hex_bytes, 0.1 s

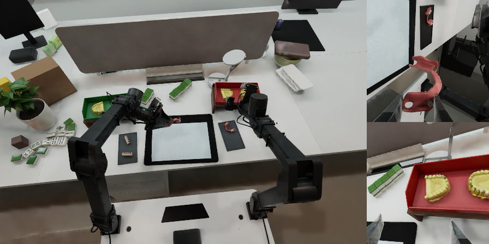R 231 702 564, -24 45 86, 94 32 10, 75. L -76 708 445, 87 50 -4, 50 -86 12, 33. Camera 887, -1 84 54, 100 2 0

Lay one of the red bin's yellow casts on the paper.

84B88A8477747E77D22207E67DD7DB80E7FF892AB9
